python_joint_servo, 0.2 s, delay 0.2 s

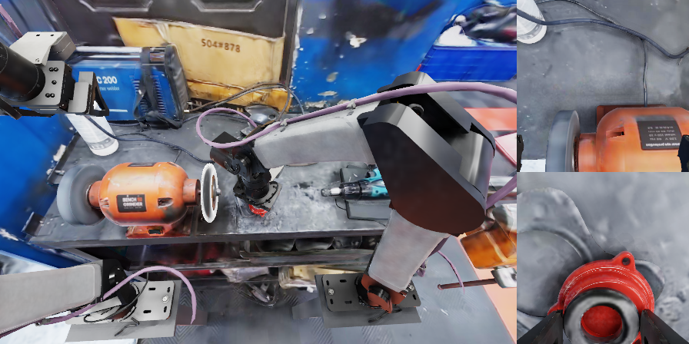R joints 50 107 64 -46 10 80, 227 -29 36, 15 -9 -98, -50 -87 0, 43. L joints 12 74 90 -79 6 11, 271 300 303, 45 -1 -89, -1 -100 1, 90. Camera -50 0 563, 57 -5 -82, -4 -100 3
right.servo_j([0.877, 1.861, 1.117, -0.804, 0.169, 1.398])
right.gripper.move(0.043)
left.servo_j([0.209, 1.293, 1.562, -1.387, 0.107, 0.198])
left.gripper.move(0.090)

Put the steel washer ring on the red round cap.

right.servo_j([0.879, 1.862, 1.122, -0.812, 0.176, 1.400])
right.gripper.move(0.056)
